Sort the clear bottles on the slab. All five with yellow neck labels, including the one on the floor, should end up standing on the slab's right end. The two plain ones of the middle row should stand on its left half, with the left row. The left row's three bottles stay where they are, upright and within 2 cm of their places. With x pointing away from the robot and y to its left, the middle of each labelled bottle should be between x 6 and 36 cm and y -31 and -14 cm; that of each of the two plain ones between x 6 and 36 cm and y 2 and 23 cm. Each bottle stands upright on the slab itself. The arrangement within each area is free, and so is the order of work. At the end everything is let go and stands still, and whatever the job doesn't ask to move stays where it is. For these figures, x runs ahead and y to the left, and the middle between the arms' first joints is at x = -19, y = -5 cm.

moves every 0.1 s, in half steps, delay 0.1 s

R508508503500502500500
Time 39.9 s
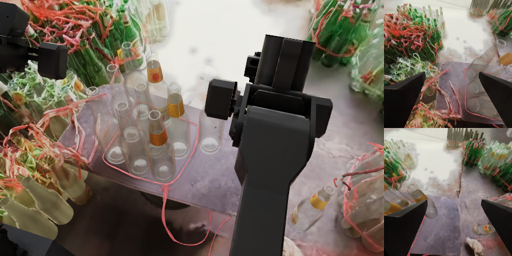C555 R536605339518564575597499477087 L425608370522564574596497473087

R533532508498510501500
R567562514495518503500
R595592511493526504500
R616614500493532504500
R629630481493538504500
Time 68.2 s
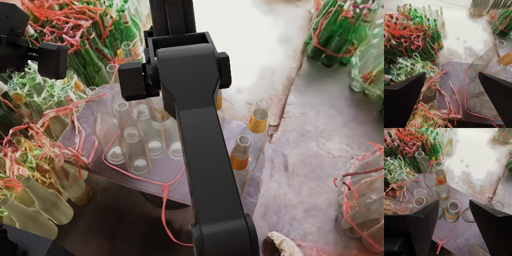C555 R493607355487573567598501519048 L425608370522564574596497473086

R498528505
R498530505
R499528507
R499528507
R500522504
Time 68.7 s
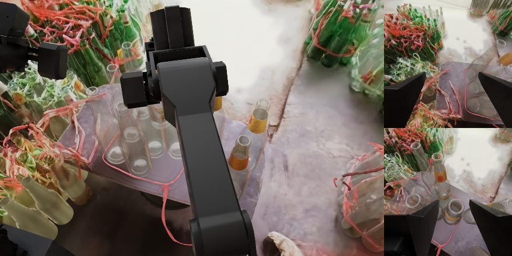C555 R492614357486573567598501519048 L425608370522564574596497473086

R501518502
R500510500500500500485
R500504500500500500485
R500500500500500500464
R500498500500500500469
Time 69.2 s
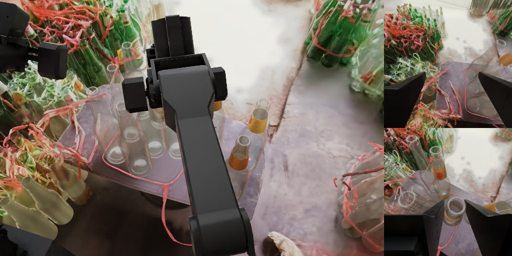C555 R492617357486573567598501519031 L425608370522564574596497473086

R502494499500500500474
R500492500500500500475
R500482500500500500475
R500470500
R502464499
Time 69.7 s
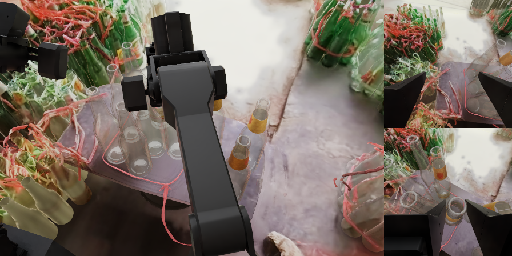C555 R492617357486574566598501520026 L425608370522564574596497473086

R500466500
R500468500
R500466500
R500464500
R500466500
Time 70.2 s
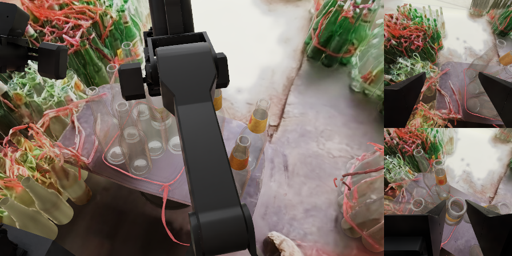C555 R492608357486574566598501520026 L425608370522564574596497473086

R500468500
R500478500
R502490499
R502496499
hold
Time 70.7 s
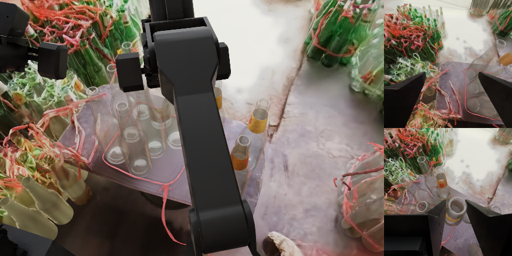C555 R492604357486574566598501520026 L425608370522564574596497473086

hold
R500494500
hold
hold
hold
hold
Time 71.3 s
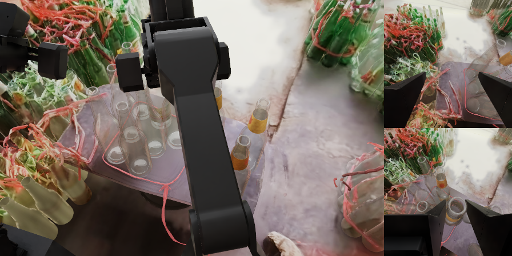C555 R492603357486574566598501520026 L425608370522564574596497473086

R505500488
R524504459500506500490
R541514421500510500490
R552526398500512500490
R550534393500510500490
R540538409500510500490
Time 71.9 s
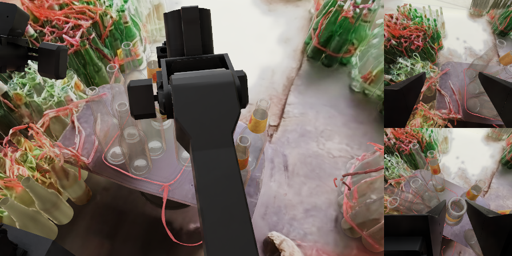C555 R499605343490573567599500515026 L425608370522564574596497473086

R525530438500506500490
R510514475
R502504495
hold
hold
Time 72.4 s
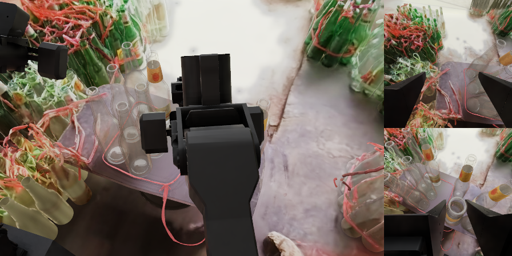C555 R505610330493573568600500510026 L425608370522564574596497473086

hold
R500512500
R500524500
R498528501
R499528503
R500520500
R500516500
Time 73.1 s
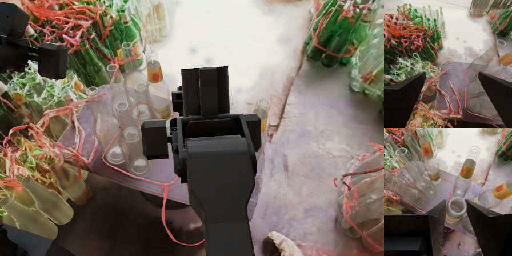C555 R505616330493573568599500510026 L425608370522564574596497473086

R500510500
R501510502
R501504502500502500504
R500504500
R497504499498500501523
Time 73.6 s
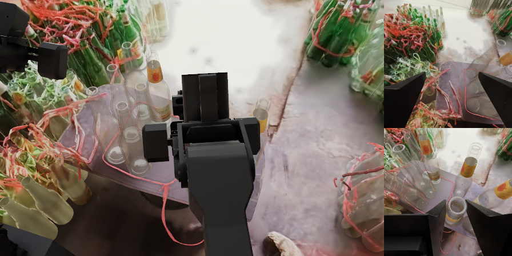C555 R505617330493573568599500510026 L425608370522564574596497473086

R500504500498500501523
R501490497498500501514
R502480495
R502474495
R500476496
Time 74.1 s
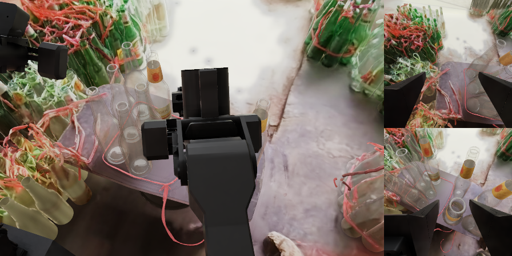C555 R505614330493573568600500510048 L425608370522564574596497473086

R500476496
R500474496
R502476495
R502476495
R501486497
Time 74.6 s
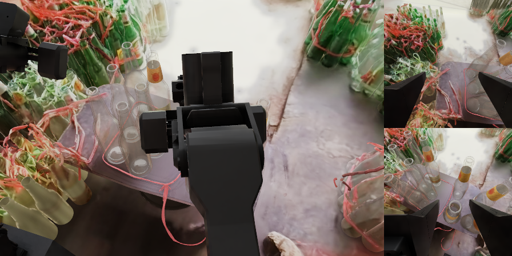C555 R505608329493573568600501509048 L425608370522564574596497473086

hold
hold
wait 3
R530502492500512500500
R587502477500534500500
R600502468500540500500
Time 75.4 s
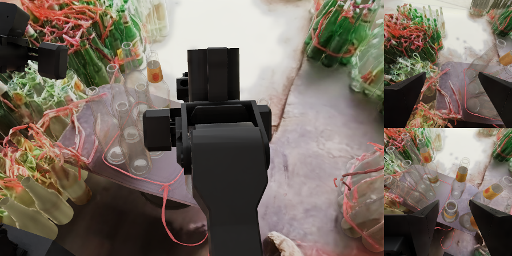C555 R510606327497573568600501504048 L425608370522564574596497473086

R556500479500522500500
R513502494
hold
hold
hold
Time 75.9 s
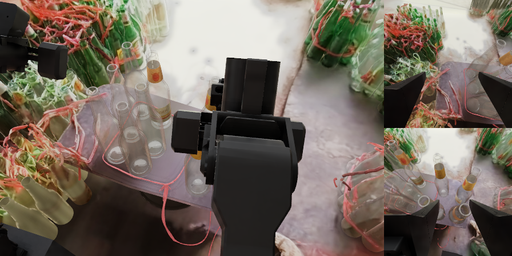C555 R520607324506573568599501490048 L425608370522564574596497473086

hold
L513500496500504500500
L551500481496518502500
L597502461495534503500
L628502439493546504500
L641502415491552504500
L634500400492554506500
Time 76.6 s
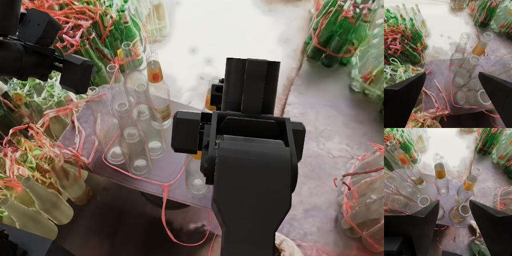C555 R520607324506573568599501490048 L442608363535567566589497455086

L617502398494550505500
L586502413496540504500
L552500443497526504500
L520500477498510501500
L504498496
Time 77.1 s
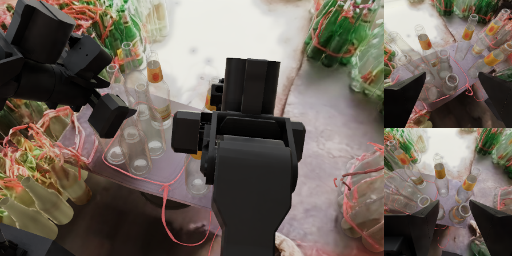C555 R520607324506573568599501490048 L468608341554572545566498425086

hold
hold
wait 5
L500504500500500500462
L500508500500500500462
L503514501500500500475
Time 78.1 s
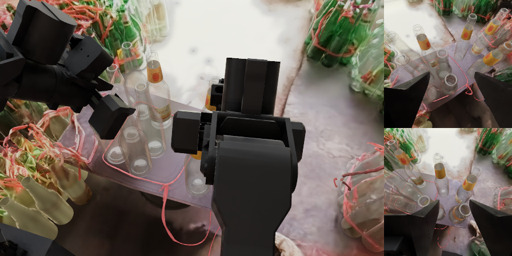C555 R520607324506573568599501490048 L468609341554572544565498424062

L502522504
L504526503500500500509
L504526503
L504524503
L504524503
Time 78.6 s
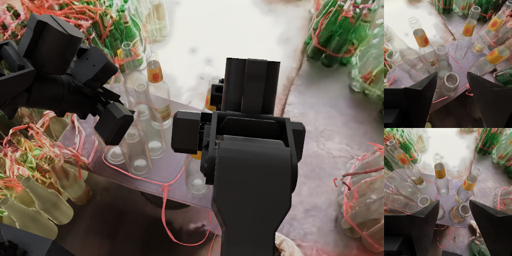C555 R520607324506573568599501490048 L469614341554572544565498424048

L502522504
L500518500
L500508500500500500485
L502504499500500500485
L502498499500500500462
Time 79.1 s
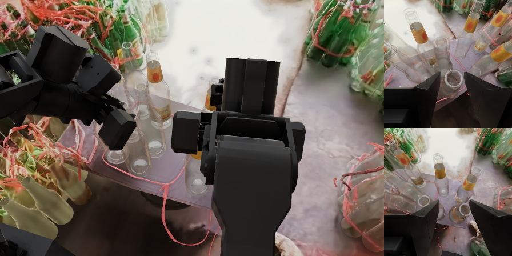C555 R520607324506573568599501490048 L469618342554572544566497425034

L500500500500500500469
L500496500500500500474
L500494500500500500475
L502480499500500500475
L500470500
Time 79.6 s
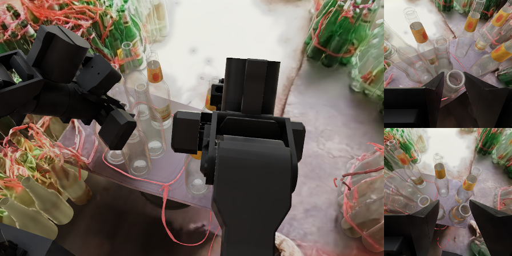C555 R520607324506573568599501490048 L469618342553573544566498425026

L500464500
L500466500
L499466498
L500466500
L500466500
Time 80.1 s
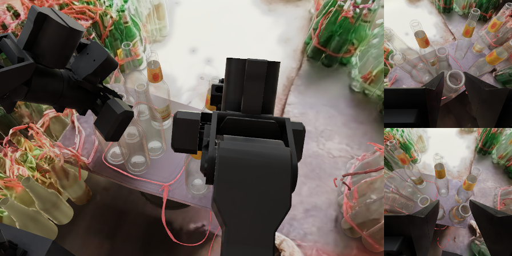C555 R520607324506573568599501490048 L469611341553573544566497425026

L500468500
L502466499
L502478499
L500490500
hold
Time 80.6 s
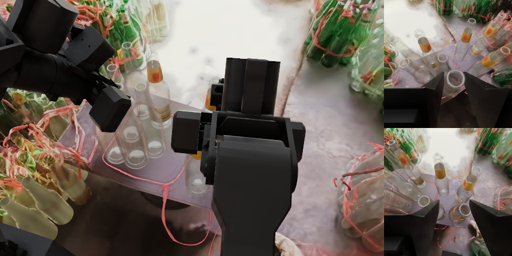C555 R520607324506573568599501490048 L469605341553573544566497425026

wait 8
L493498477500504500490
L474498430502512499490
L459502395500520500490
L463508411500518500490
L480506459500508500490
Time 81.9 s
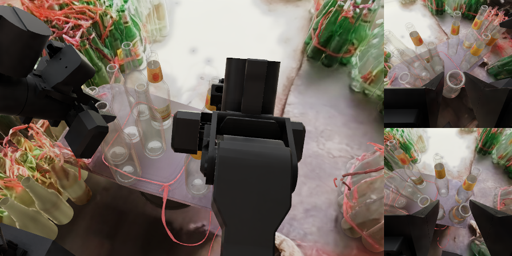C555 R520607324506573568599501490048 L464604327557572539559497419026

L496504491
hold
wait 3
L488500508500496500490
L460500522498484501490
L421498539498468501490
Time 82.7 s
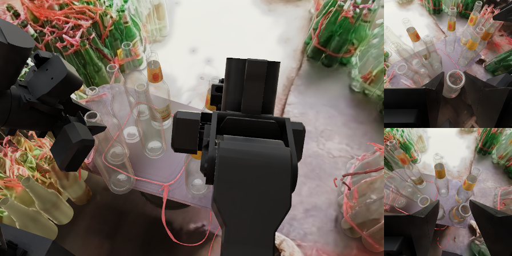C555 R520607324506573568599501490048 L460604326558572540559497419026

L390500543500456500490
L373502536500450500490
L373504523500448500490
L385506508500452500490
L411506500498462501490
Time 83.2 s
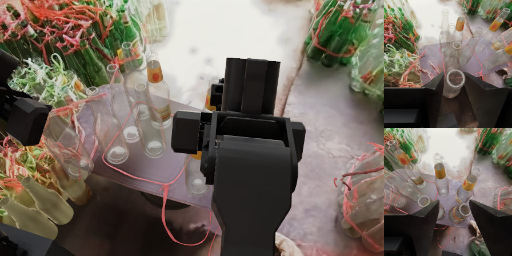C555 R520607324506573568599501490048 L432604334538571559586497448026

L445504496498476501490
L477502498500490500490
L496500500
hold
hold
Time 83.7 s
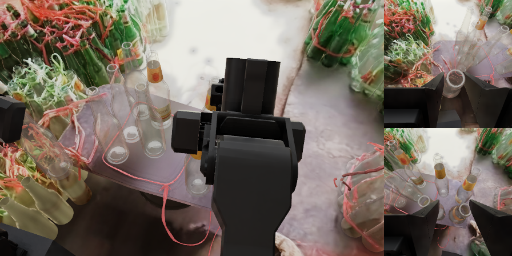C555 R520607324506573568599501490048 L422604334529572564592497462026

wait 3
L503498505
L508492521
L517482543
L526474565
L532472582
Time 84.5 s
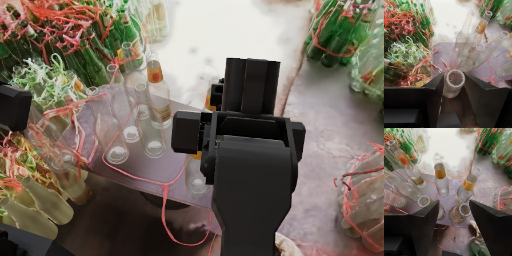C555 R520607324506573568599501490048 L424603338529572563592497462026

L539476601500498500490
L544482616
L547490626
L549502630
L547514631500498500490
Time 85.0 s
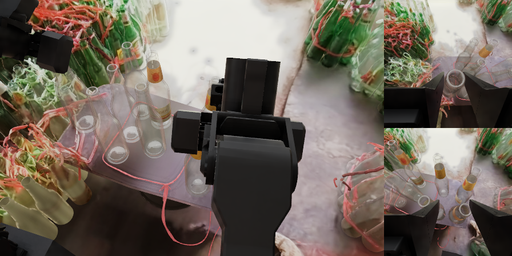C555 R520607324506573568599501490048 L435599367528572563593497462026

L544524625
L540532616
L535536603
L528536584502498499490
L521530561
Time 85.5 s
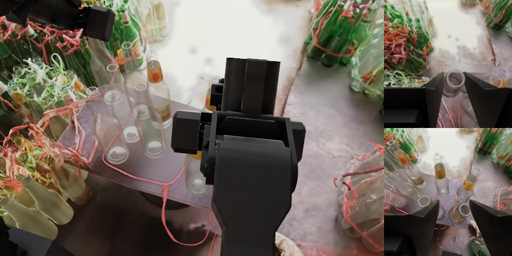C555 R520607324506573568599501490048 L445608396527573563593497463026

L512514537
L505504515
hold
hold
hold
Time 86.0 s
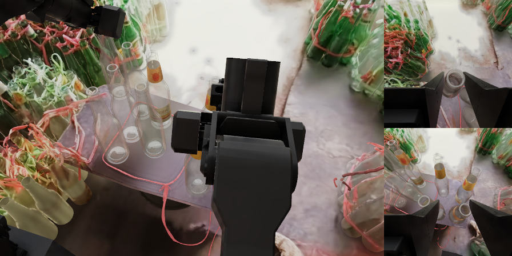C555 R520607324506573568599501490048 L448612403527573563593497464026

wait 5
L498508501
L498522501
L500530500
L502530499
L500522500
L500516500
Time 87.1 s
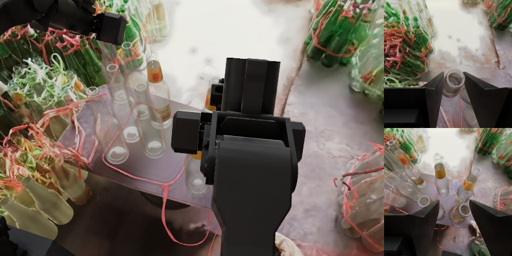C555 R520607324506573568599501490048 L448616402527573563593497464026

L500512500
L500510500
L501506502498500501504
L501506502
L500504500498500501523
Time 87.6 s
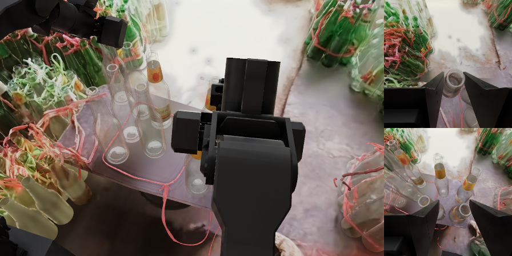C555 R520607324506573568599501490048 L448618403527572564593497464026

L498504501500500500523
L501492497500500500514
L500484496
L499478494
L499478494
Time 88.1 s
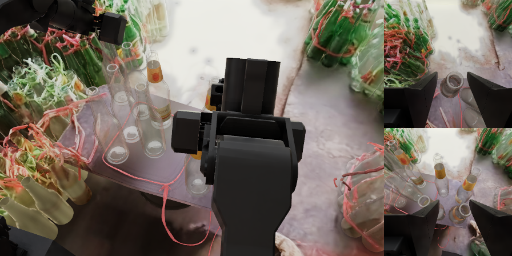C555 R520607324506573568599501490048 L448616402527572564593497464048

L499478494
L500476496
L500478496
L500478496
L500490496
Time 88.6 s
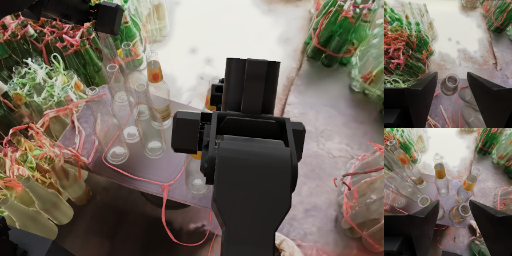C555 R520607324506573568599501490048 L448608401527572564593497464048

hold
L500506500
L500506500
L500506500
L500504500
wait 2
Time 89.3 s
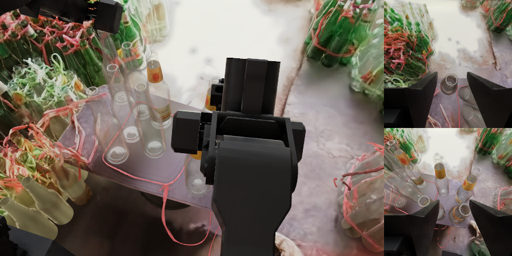C555 R520607324506573568599501490048 L448608401527572564593497464048

hold
L461500515501492502500
L386500536500474500500
L361500540500468500500
L422502519500482500500
L486500503
hold
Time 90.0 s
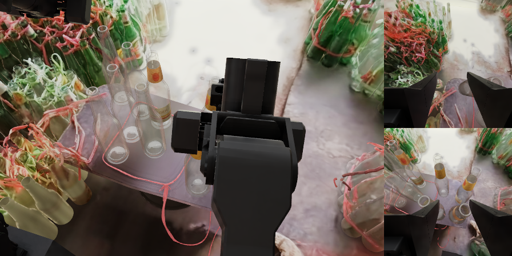C555 R520607324506573568599501490048 L428608407516572567598498479048

hold
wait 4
R497494508
R488488530502494499500
R477478561502488499500
R463472588502484499500
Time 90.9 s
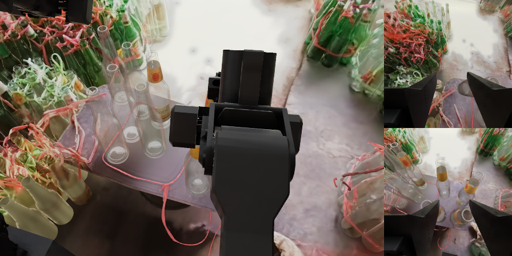C555 R519605328505573568600501492048 L428608407516572567598497479048

R448470611504482500500
R431478626504478500500
R417488635504478500500
R405498632504476500500
R399510624504478500500
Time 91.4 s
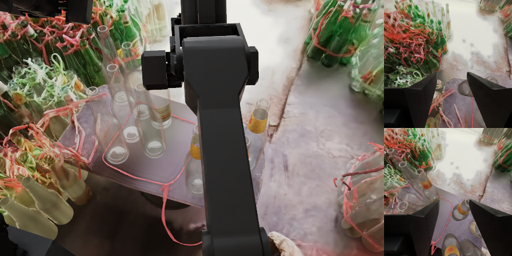C555 R502601358493571570599500510048 L428608407516572567598497479048

R397518607504480500500
R405522587504482500500
R426520563503486501500
R456514537503492501500
R483508515
